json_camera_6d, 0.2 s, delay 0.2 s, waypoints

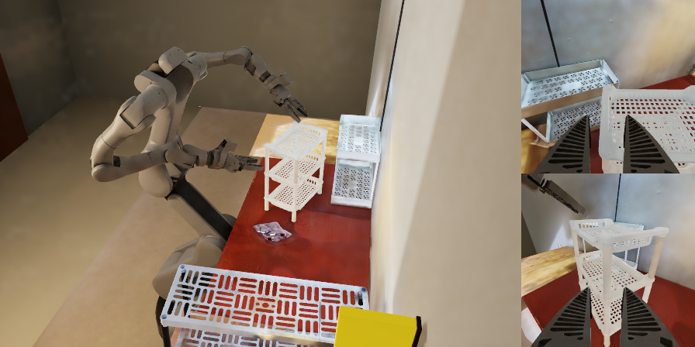R -14 -41 2051, 83 10 55, 44 50 -74, 54. L 193 -267 2165, 67 74 -3, -55 47 -69, 59. Camera 1398, 0 -83 -56
{"right": {"position": [-0.014, -0.041, 2.051], "rotation": [0.349, -0.859, -0.373, 0.441, 0.502, -0.744], "gripper": 0.054}, "left": {"position": [0.193, -0.267, 2.165], "rotation": [0.501, -0.476, -0.722, -0.550, 0.469, -0.691], "gripper": 0.059}}

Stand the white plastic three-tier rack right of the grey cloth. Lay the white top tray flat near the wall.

{"right": {"position": [-0.006, -0.040, 2.057], "rotation": [0.349, -0.857, -0.380, 0.434, 0.507, -0.745], "gripper": 0.045}, "left": {"position": [0.197, -0.259, 2.167], "rotation": [0.500, -0.476, -0.723, -0.551, 0.470, -0.690], "gripper": 0.055}}
